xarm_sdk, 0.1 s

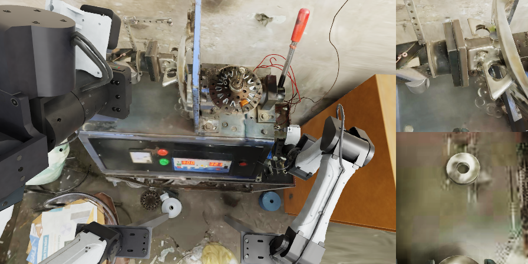R 382 -347 -281, 63 4 -78, 2 -100 -3, 23. L 311 138 367, 72 -13 -68, -17 -99 1, 0. Camera 117 -1 710, 28 1 -96, 5 -100 0
right.set_servo_cartesian([381.8, -346.8, -280.8, -177.5, -39.1, -0.3])
right.set_gripper_position(203)
left.set_servo_cartesian([311.3, 137.7, 366.5, 179.3, -47.0, -9.0])
left.set_gripper_position(0)

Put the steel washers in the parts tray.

right.set_servo_cartesian([407.5, -347.9, -285.4, -179.6, -41.1, 1.1])
right.set_gripper_position(165)
left.set_servo_cartesian([311.5, 137.6, 366.3, 179.3, -47.0, -9.0])
